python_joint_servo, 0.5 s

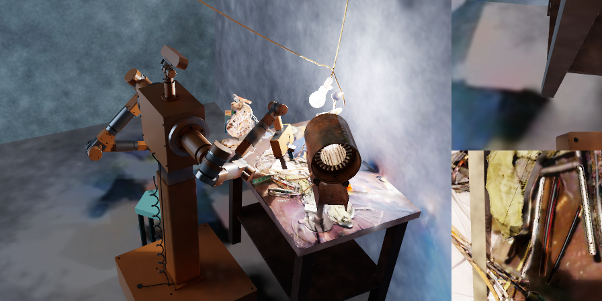R joints 145 -121 -87 -68 -43 115 56, 523 -118 121, 18 -27 -95, -82 -57 1, 88. L joints -38 -91 102 -129 23 30 -17, 264 389 -83, 76 0 -65, 0 -100 0, 88. Torso joints 98. Base. Camera -618 -1559 1426, 40 72 -56, 87 -49 0
right.servo_j([2.538, -2.117, -1.515, -1.183, -0.758, 2.009, 0.978])
right.gripper.move(0.088)
left.servo_j([-0.668, -1.585, 1.775, -2.253, 0.402, 0.523, -0.298])
left.gripper.move(0.088)
torso.move(0.098)
base.move(0.000, 0.000, 0.000)

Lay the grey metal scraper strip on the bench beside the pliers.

right.servo_j([2.598, -2.102, -1.502, -0.904, -0.673, 1.843, 1.157])
right.gripper.move(0.026)
